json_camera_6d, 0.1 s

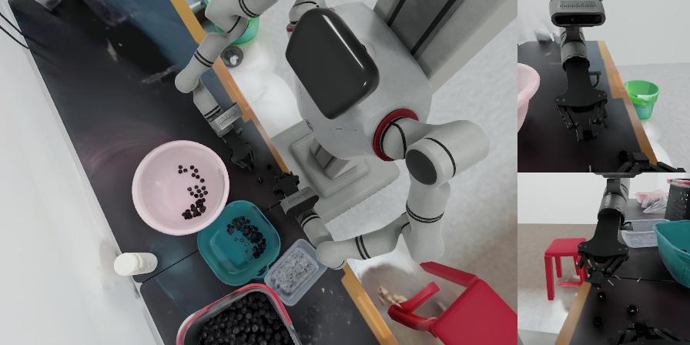R -26 -22 1049, 56 77 31, -76 62 -17, 15. L 63 2 1028, -39 -65 66, 90 -43 11, 0. Camera 1046, 0 -25 -97
{"right": {"position": [-0.026, -0.022, 1.049], "rotation": [0.326, 0.146, -0.934, -0.764, 0.622, -0.169], "gripper": 0.015}, "left": {"position": [0.063, 0.002, 1.028], "rotation": [-0.205, -0.633, -0.747, 0.898, -0.425, 0.113], "gripper": 0.000}}

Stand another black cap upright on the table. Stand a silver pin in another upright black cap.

{"right": {"position": [-0.024, -0.017, 1.056], "rotation": [0.324, 0.147, -0.935, -0.766, 0.621, -0.168], "gripper": 0.009}, "left": {"position": [0.057, -0.005, 1.030], "rotation": [-0.207, -0.633, -0.746, 0.897, -0.426, 0.113], "gripper": 0.000}}
